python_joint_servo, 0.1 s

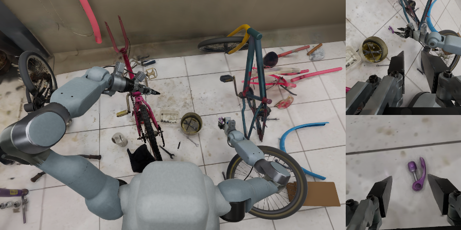R joints -40 37 -33 70 71 -9 9, 516 -385 75, 62 6 -78, 10 -100 0, 48. L joints -88 -64 145 -97 -140 25 52, 487 84 620, 11 -76 -64, -57 -58 58, 22. Camera 63 -2 1463, 34 0 -94, 2 -100 0
right.servo_j([-0.702, 0.649, -0.569, 1.229, 1.236, -0.164, 0.163])
right.gripper.move(0.048)
left.servo_j([-1.535, -1.120, 2.530, -1.697, -2.440, 0.437, 0.902])
left.gripper.move(0.022)

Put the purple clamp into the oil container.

right.servo_j([-0.704, 0.655, -0.576, 1.189, 1.223, -0.137, 0.127])
right.gripper.move(0.049)
